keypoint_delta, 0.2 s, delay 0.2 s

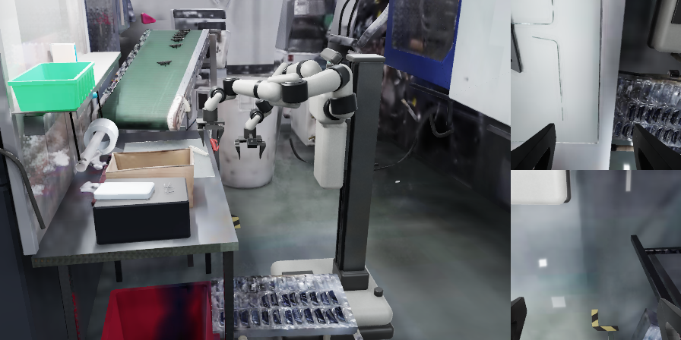R -24 682 2044, -1 100 0, -99 -1 -11, 89. L -171 529 1748, -2 100 -1, 98 2 19, 51. Camera 628, 0 34 94, 100 0 0

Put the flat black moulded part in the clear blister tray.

L451513517498500501508502501
